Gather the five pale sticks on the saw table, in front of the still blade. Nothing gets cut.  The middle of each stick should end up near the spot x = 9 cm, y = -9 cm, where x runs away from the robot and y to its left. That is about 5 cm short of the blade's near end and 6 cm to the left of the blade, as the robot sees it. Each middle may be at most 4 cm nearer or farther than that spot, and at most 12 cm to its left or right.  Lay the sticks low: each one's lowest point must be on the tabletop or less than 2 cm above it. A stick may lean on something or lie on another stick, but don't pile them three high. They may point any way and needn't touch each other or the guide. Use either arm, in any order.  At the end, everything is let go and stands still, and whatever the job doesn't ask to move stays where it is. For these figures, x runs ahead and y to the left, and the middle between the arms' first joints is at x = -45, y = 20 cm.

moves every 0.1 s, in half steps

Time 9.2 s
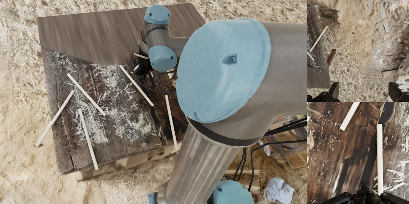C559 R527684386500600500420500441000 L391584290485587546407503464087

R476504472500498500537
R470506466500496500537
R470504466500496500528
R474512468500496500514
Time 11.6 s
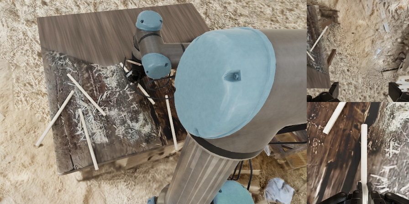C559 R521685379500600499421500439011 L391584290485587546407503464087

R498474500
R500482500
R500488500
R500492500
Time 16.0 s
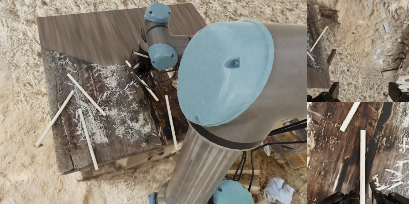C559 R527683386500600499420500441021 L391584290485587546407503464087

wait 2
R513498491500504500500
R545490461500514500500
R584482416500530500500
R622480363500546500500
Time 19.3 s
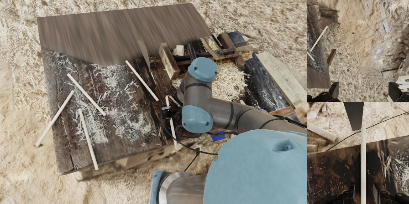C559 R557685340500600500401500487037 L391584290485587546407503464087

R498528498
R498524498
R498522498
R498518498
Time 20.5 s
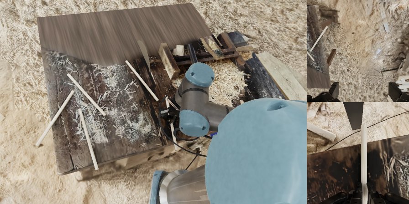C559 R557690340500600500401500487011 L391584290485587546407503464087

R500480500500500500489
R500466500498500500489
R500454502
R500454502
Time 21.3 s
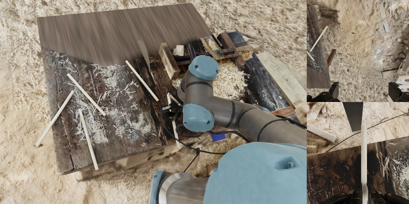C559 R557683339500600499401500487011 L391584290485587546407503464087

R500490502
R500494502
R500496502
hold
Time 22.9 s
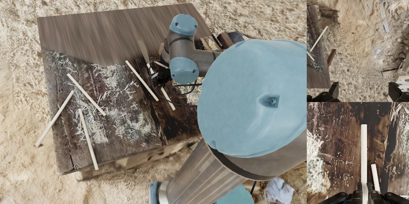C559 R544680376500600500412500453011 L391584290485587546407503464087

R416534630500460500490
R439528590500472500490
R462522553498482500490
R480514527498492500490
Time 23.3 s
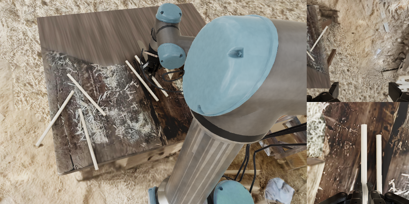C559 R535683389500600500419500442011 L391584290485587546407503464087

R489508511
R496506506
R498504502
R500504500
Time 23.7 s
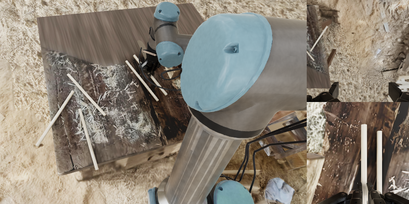C559 R534684390500600500419500441011 L391584290485587546407503464087

R500504500
R500504498
R500504498
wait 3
R500514498
R500524500
R500532500
R500530500
R500528500
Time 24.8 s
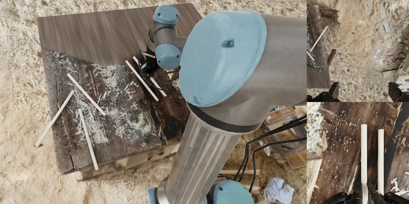C559 R534687390500600499419500441011 L391584290485587546407503464087

R500524498
R500520498
R500514498
R500510500500500502514
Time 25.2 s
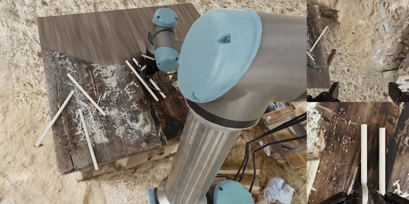C559 R534689390500600499419500441011 L391584290485587546407503464087

R500506500500500502510
R500504500500500500510
R500504500500500500510
R500492500500500500508
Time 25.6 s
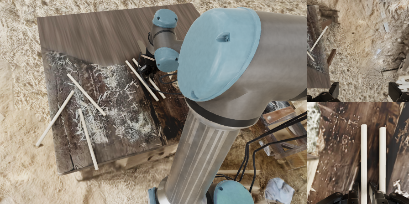C559 R534690390500600499419500441022 L391584290485587546407503464087

R500482500
R500470500
R500456500
R500454502
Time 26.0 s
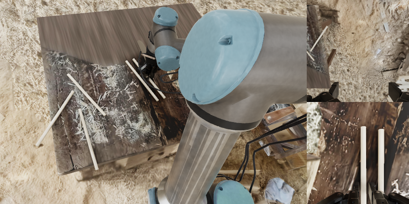C559 R534688390500600499419500441021 L391584290485587546407503464087

R500458502
R500466502
R500474502
R500482502
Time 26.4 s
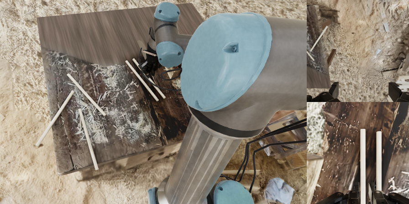C559 R534684390500600499419500441021 L391584290485587546407503464087

R500488502
R500492502
R500494502
R500496502
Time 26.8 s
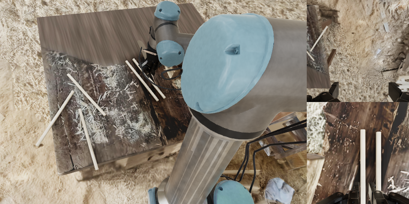C559 R534683390500600499419500441021 L391584290485587546407503464087

hold
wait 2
R472500494500498500500
R397500476500492500500
R297500445500488500500
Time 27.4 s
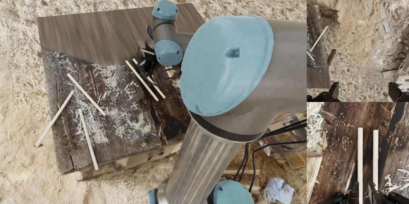C559 R530682389500600500420500440021 L391584290485587546407503464087

R205502398500482500500
R244504405500484500500
R311504424500488500500
R295504395500486500500
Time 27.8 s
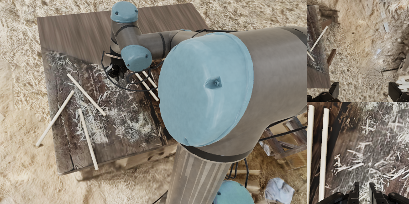C559 R500682380500600500424500435021 L391584290485587546407503464087

R283504372498486500500
R320504388498488500500
R343504394498490500500
R399504428498494500500
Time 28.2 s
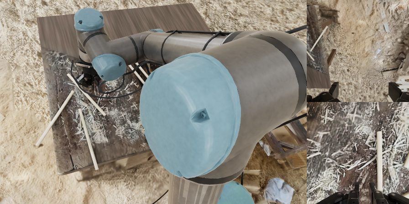C559 R478682367500600500427500431021 L391584290485587546407503464087

R439504453
R468504474
R485504487
R492504493
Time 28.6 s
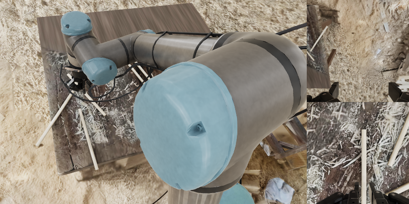C559 R472682363500600500428500430021 L391584290485587546407503464087

R496506496
R498504498
R500504498
hold
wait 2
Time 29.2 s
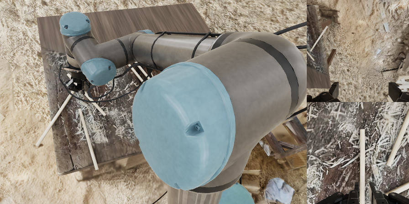C559 R472682362500600499428500430021 L391584290485587546407503464087

R502514500500500500516
R502526500500500500516
R502532500500500500516
R502536500500500500516
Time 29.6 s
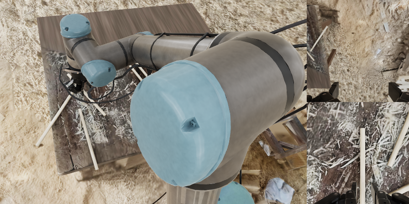C559 R472684362500600499428500430029 L391584290485587546407503464087

R502538500500500500507
R502530500
R502526500
R502522500
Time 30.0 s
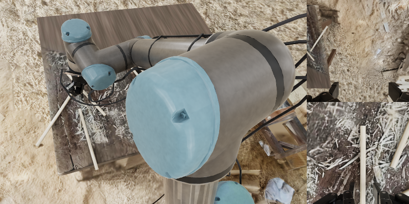C559 R472688362500600500428500430037 L391584290485587546407503464087

R502518500
R502514500
R502510500500500500463
R502508500500500500463
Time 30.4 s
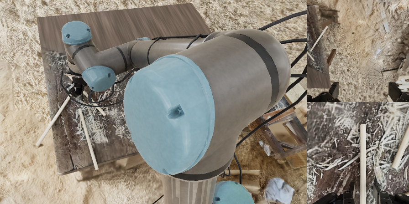C559 R472690362500600500428500430037 L391584290485587546407503464087

R502506500500500500463
R502504500
R502504500500500500472
R502502498500500500486
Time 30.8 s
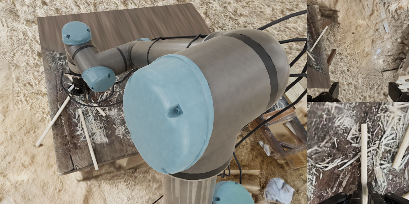C559 R472690362500600500428500430011 L391584290485587546407503464087

R502492498500500500489
R502482498500500500489
R502466498500500500489
R502454500
R500450502
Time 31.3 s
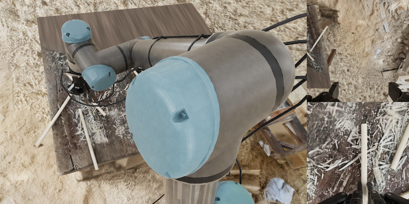C559 R472688362500600499428500430011 L391584290485587546407503464087

R500454504
R500464502
R500472502
R500480502
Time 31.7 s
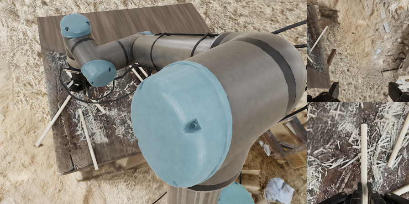C559 R472683362500600499428500430011 L391584290485587546407503464087

R500486502
R500490502
R500494502
R500496502
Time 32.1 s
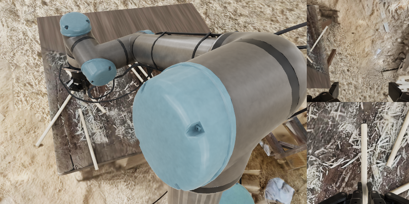C559 R472682362500600499428500430011 L391584290485587546407503464087

hold
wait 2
R527500518
R596504557500508500490
R685508598500516500490
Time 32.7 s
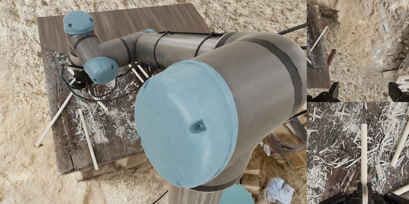C559 R476682365500600500428500431011 L391584290485587546407503464087

R766514620500522500490
R731512597500518500490
R742514584500520500490
R700512557500516500490
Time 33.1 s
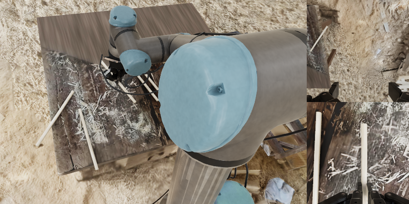C559 R505683378500600500422500437011 L391584290485587546407503464087

R646510537500512500490
R595506521500508500490
R552504508
R526502502
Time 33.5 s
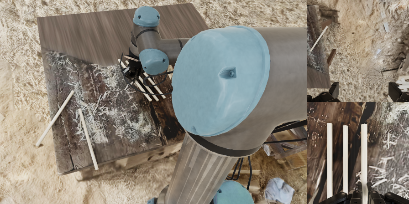C559 R519684382500600500420500441011 L391584290485587546407503464087

R512502499
R504502498
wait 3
R500514498
R500522498
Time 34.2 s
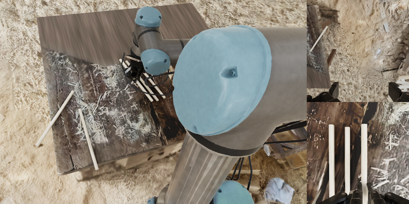C559 R520684382500600500419500441011 L391584290485587546407503464087

R500532498
R500534498
R500532500
R500528500
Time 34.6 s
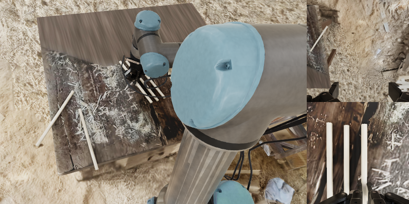C559 R520687382500600500419500441011 L391584290485587546407503464087

R500522500
R500518498
R500512498498500500514
R500510498498500500510
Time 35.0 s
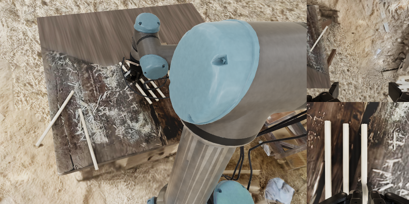C559 R520689382500600500419500441011 L391584290485587546407503464087

R500506498498500500510
R500506498500500500510
R500494500500500498508
R500484500
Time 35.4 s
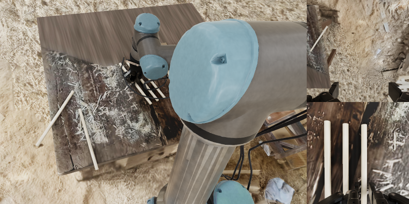C559 R520690382500600500419500441021 L391584290485587546407503464087

R500472500
R500458500
R500458502
R500460500
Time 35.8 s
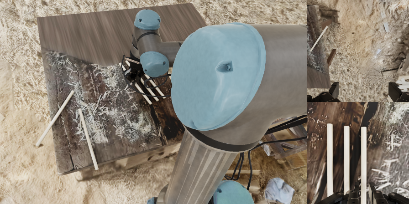C559 R520686382500600500419500441021 L391584290485587546407503464087

R500470500
R498478500
R498486502
R498490502
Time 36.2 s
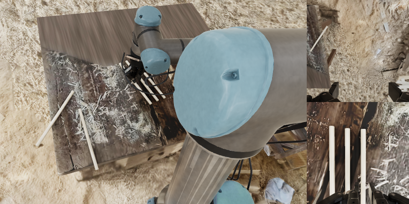C559 R520683381500600500419500441021 L391584290485587546407503464087

R500494502
R500496502
hold
R490498493
R464498469500504500500
R427496432500508500500
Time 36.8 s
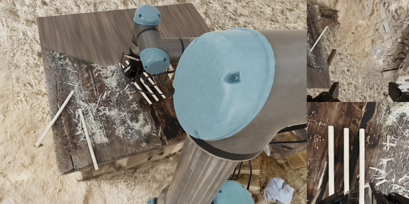C559 R518682381500600500419500441021 L391584290485587546407503464087

R388498385500514500500
R357498341500518500500
R340498302500522500500
R374500334500518500500
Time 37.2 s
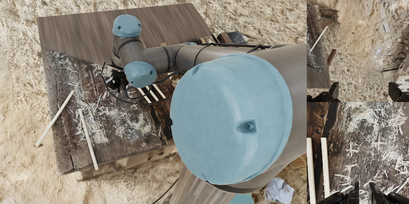C559 R502682364500600500415500447021 L391584290485587546407503464087

R377500314500520500500
R386502301500522500500
R394502284500522500500
R406502281500522500500
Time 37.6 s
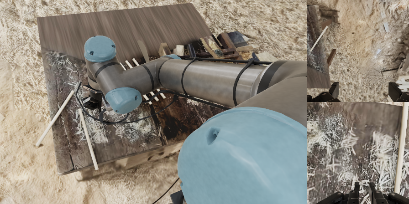C559 R488682341500600500411500455021 L391584290485587546407503464087

R426502302500520500500
R449502346500516500500
R469502397500510500500
R484502439
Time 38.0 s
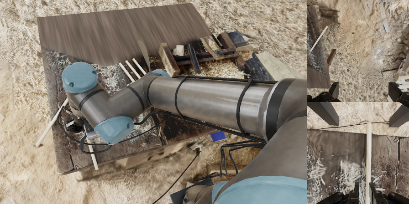C559 R481682321500600500408500461021 L391584290485587546407503464087

R492502467
R497502484
R499502492
R500502496
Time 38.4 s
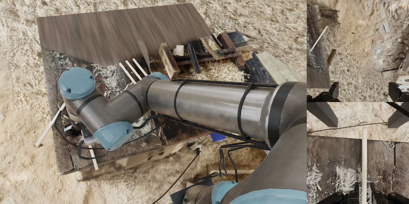C559 R480682318500600500408500462021 L391584290485587546407503464087

hold
hold
hold
hold
R498512500500500500516
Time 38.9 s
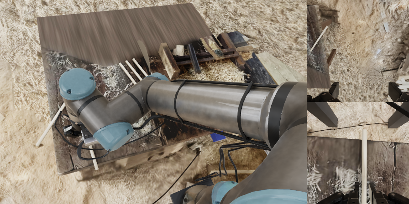C559 R480682318500600500408500462021 L391584290485587546407503464087

R496522500500500500516
R496530500500500500516
R496536500500500500516
R496538498500500500508
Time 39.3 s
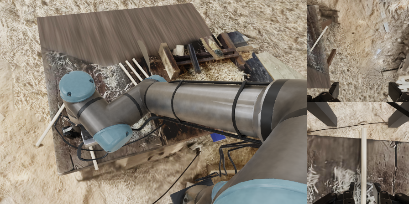C559 R480685318500600500408500462037 L391584290485587546407503464087

R496530498
R498526498
R498524500
R500518500
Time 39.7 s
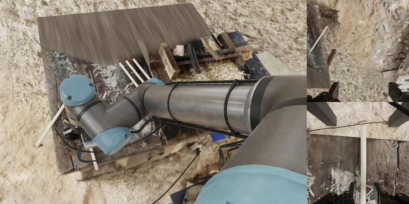C559 R479688318500600500408500462037 L391584290485587546407503464087

R500516500
R500510500498500500463
R500508500498500500463
R500506500498500500463
